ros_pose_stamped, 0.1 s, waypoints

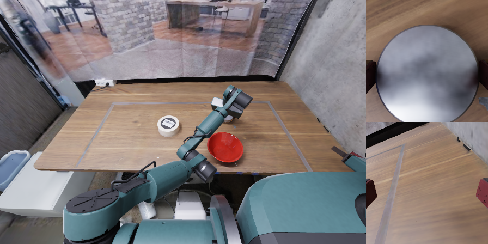R 325 -410 88, 94 2 -35, -9 -95 -31, 86. L 601 17 36, 43 -21 -88, -45 -89 0, 84. Camera 0 247 624, 68 2 -73, 1 -100 -2
right_pose: {position: {x: 0.3248, y: -0.4097, z: 0.0882}, orientation: {x: -0.812, y: 0.127, z: -0.561, w: 0.101}}
right_gripper: {position: 0.0860}
left_pose: {position: {x: 0.6010, y: 0.0173, z: 0.0361}, orientation: {x: 0.942, y: -0.227, z: 0.239, w: 0.055}}
left_gripper: {position: 0.0837}

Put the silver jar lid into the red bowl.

right_pose: {position: {x: 0.3249, y: -0.4116, z: 0.0885}, orientation: {x: -0.811, y: 0.126, z: -0.562, w: 0.101}}
left_pose: {position: {x: 0.6012, y: 0.0170, z: 0.0450}, orientation: {x: 0.940, y: -0.226, z: 0.247, w: 0.063}}
left_gripper: {position: 0.0763}
